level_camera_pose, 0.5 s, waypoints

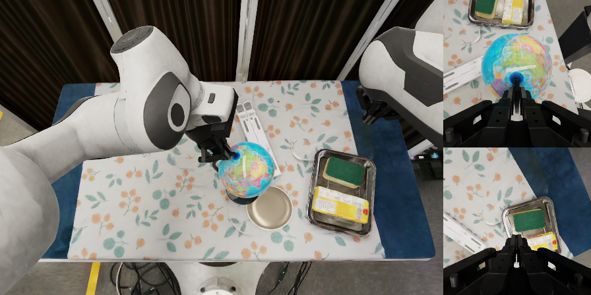R 340 574 337, -1 100 -1, 85 0 -52, 1. L -2 592 257, 39 91 -13, -21 -5 -98, 8. Camera 845, -1 91 41, 100 1 0
R585644334499600499585500448001 L500648314539591487479495402008

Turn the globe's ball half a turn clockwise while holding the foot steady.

R559645326480595478579502439000 L509648299540591510532496405000
